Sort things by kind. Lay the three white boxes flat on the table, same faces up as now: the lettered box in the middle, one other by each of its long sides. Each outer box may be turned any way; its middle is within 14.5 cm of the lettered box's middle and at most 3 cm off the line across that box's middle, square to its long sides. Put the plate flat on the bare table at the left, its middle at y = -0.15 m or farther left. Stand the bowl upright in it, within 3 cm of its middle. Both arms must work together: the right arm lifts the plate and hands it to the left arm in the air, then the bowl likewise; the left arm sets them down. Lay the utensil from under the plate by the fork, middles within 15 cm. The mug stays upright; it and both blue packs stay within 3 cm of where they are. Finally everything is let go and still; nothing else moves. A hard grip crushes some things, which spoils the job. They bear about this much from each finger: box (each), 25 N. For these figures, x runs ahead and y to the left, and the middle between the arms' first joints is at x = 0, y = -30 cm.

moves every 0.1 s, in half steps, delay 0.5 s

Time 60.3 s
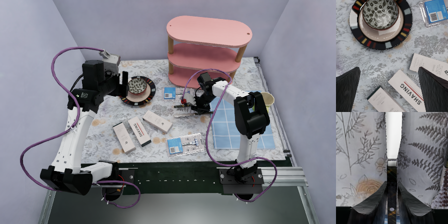C561 R533735376460592496490500600011 L443664375520557580597501475069

R502490502
R502482500
R509446495500500498508
R517410488500500498508
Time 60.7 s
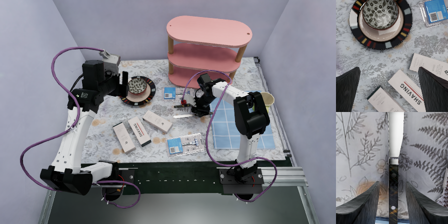C561 R533737375460592496490500599030 L443664375520557580597501475069

R534366478502500500528
R549334468504500500523
R554342464504502500517
R554368462
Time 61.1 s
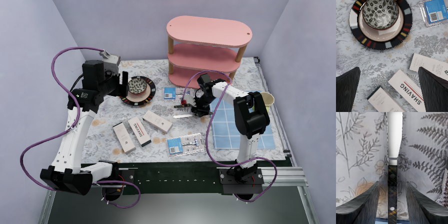C561 R533737376460592497490499599031 L443664375520557580597501475069

R538422465
R527462469492500497500
R516478478494500499500
R513480488
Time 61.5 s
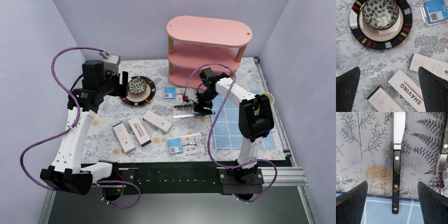C561 R535722374460592498489497599059 L443664375520557580597501475070

R511478493
R509478495
R508478497
R504480500
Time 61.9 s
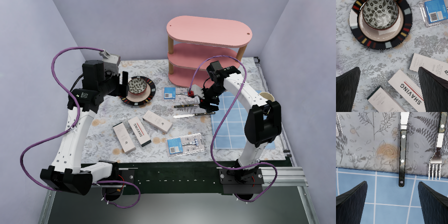C561 R539712371460592498489498599060 L443664375520557580597501475070

R500484500
R500492500
hold
hold
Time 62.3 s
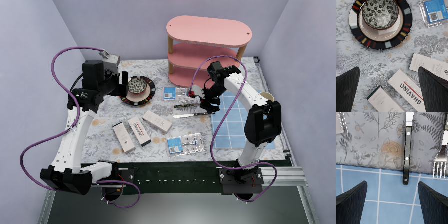C561 R540712370461592496490500599060 L443664375520557580597501475070

hold
hold
hold
hold
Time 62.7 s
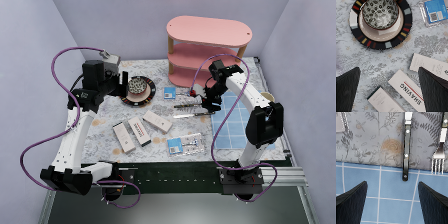C561 R541709370460592498490498599060 L443664375520557580597501475070

hold
hold
hold
hold
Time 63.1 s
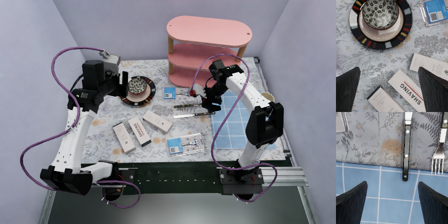C561 R541709370460592498490498599060 L443664375520557580597501475070

hold
hold
hold
hold
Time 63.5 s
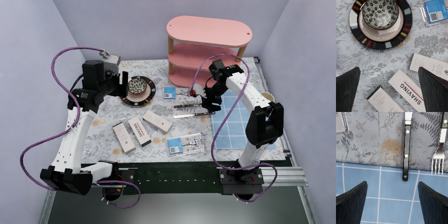C561 R541709370460592498490498599060 L443664375520557580597501475070

hold
hold
hold
hold
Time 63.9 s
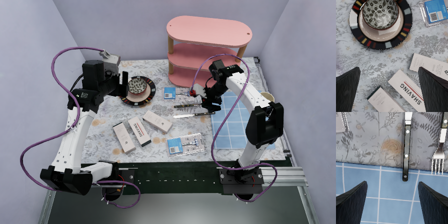C561 R541709370460592498490498599060 L443664375520557580597501475070

done
